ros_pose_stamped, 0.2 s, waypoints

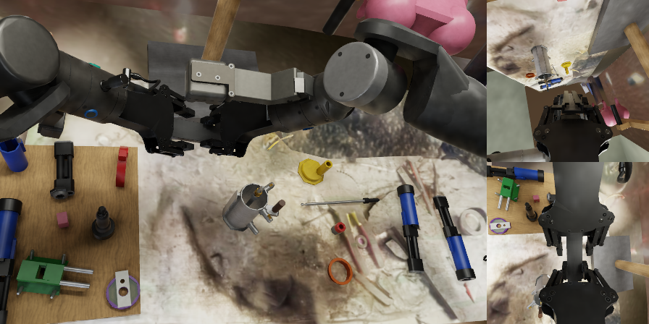R 449 68 214, 25 45 -86, 96 -3 26, 28. L 448 103 222, 16 -74 -66, 96 -4 27, 43. Camera 154 193 707, 43 -30 -85, -11 -95 28
right_pose: {position: {x: 0.4486, y: 0.0678, z: 0.2136}, orientation: {x: -0.671, y: -0.692, z: -0.259, w: 0.070}}
right_gripper: {position: 0.0277}
left_pose: {position: {x: 0.4477, y: 0.1029, z: 0.2216}, orientation: {x: 0.692, y: 0.591, z: -0.198, w: 0.364}}
left_gripper: {position: 0.0427}

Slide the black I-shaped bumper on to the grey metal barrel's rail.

right_pose: {position: {x: 0.4486, y: 0.0677, z: 0.2136}, orientation: {x: -0.670, y: -0.692, z: -0.260, w: 0.070}}
right_gripper: {position: 0.0000}
left_pose: {position: {x: 0.4476, y: 0.1026, z: 0.2220}, orientation: {x: 0.693, y: 0.590, z: -0.195, w: 0.365}}
left_gripper: {position: 0.0000}
